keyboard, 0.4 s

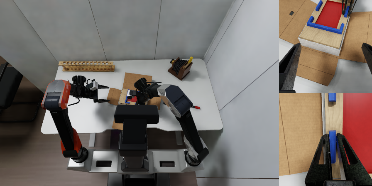R -28 926 425, -42 90 7, 18 0 98, 9. L -208 848 455, 93 35 13, 14 0 -99, 84. Camera 986, -1 88 48, 100 1 0

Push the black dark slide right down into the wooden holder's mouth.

R> d9 r35 s2 k1 e1 z11
